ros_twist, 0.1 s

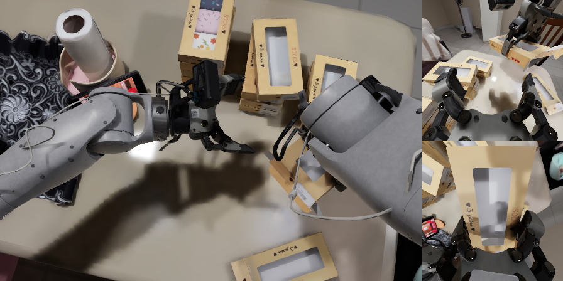R 408 -153 231, 12 -15 -98, -60 -80 5, 109. L 447 -9 241, 30 -94 -13, -95 -31 7, 120. Camera 227 14 884, 24 5 -97, 22 -98 0

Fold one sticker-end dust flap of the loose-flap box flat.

right_twist: {linear: {x: 0.000, y: 0.000, z: 0.000}, angular: {x: 0.00, y: 0.00, z: 0.00}}
right_gripper: {position: 0.105}
left_twist: {linear: {x: 0.019, y: -0.009, z: -0.001}, angular: {x: 0.00, y: 0.00, z: 0.00}}
left_gripper: {position: 0.120}
